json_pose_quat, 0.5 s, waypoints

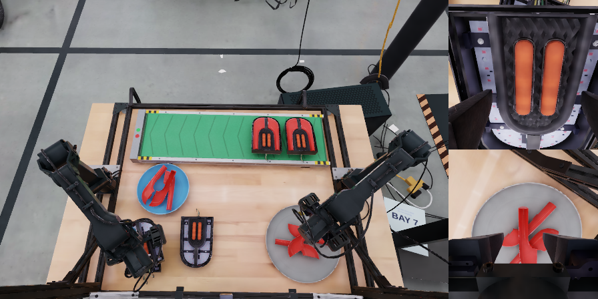R -154 -307 105, -5 -9 -99, -87 -49 9, 60. L -228 273 97, -5 -1 -100, -38 93 1, 70. Camera -299 3 1034, 41 1 -91, 1 -100 0
{"right": {"position": [-0.154, -0.307, 0.105], "rotation": [0.051, 0.864, -0.501, -0.002], "gripper": 0.060}, "left": {"position": [-0.228, 0.273, 0.097], "rotation": [0.026, 0.193, -0.981, 0.001], "gripper": 0.070}}

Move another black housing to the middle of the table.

{"left": {"position": [-0.227, 0.273, 0.095], "rotation": [0.027, 0.195, -0.980, 0.001], "gripper": 0.018}}
